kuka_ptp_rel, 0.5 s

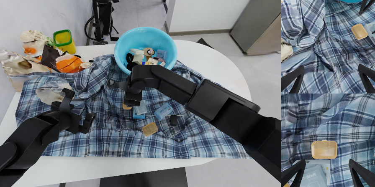R joints -39 7 62 -77 -37 33 75, 490 72 58, 2 28 -96, 100 -2 1, 80. L joints -19 -45 -18 126 33 15 -46, 400 245 115, 63 -23 -74, -36 -93 0, 100. Torso joints 57. Base. Camera 219 24 569, 50 0 -87, 0 -100 0

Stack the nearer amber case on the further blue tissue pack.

R: PTP_REL {A1 0.21, A2 -0.32, A3 0.00, A4 0.00, A5 0.00, A6 0.00, A7 0.00}
R: GRIP(80.9)
L: GRIP(99.6)
